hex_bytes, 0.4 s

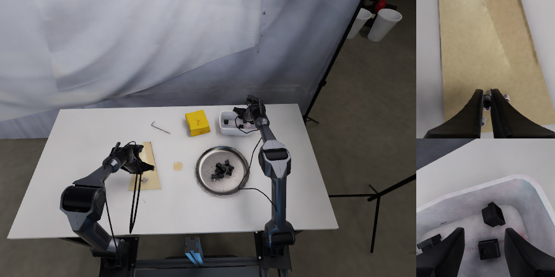R 193 943 723, -5 87 50, 91 25 -34, 38. L -318 967 430, 2 99 13, 100 -1 -9, 7. Camera 1026, 0 85 53, 100 0 0

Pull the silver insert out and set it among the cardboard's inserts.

6057ED63B7F27056369DD7DD7AE95680778D7C6FFF
